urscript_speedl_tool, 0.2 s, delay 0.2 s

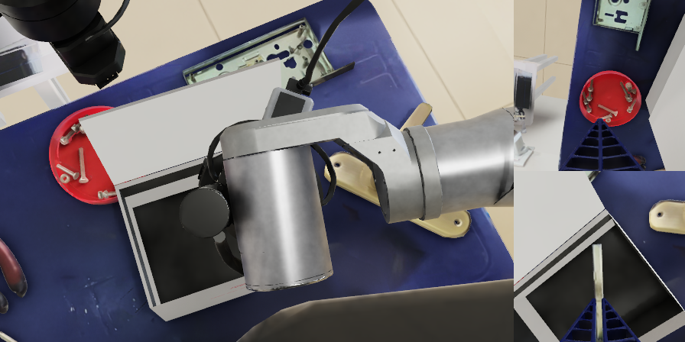R -1 793 208, -4 94 33, 94 15 -30, 8. L -173 727 334, 8 99 6, 60 0 -80, 0. Camera 905, 0 96 28, 100 0 0

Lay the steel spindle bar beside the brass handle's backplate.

speedl(in_tool([0.020, 0.094, -0.028, 0.14, -0.07, -0.74]), a=5) # right
rq_move(255) # right
speedl(in_tool([0.000, 0.000, 0.000, 0.00, 0.00, 0.00]), a=5) # left
rq_move(255) # left
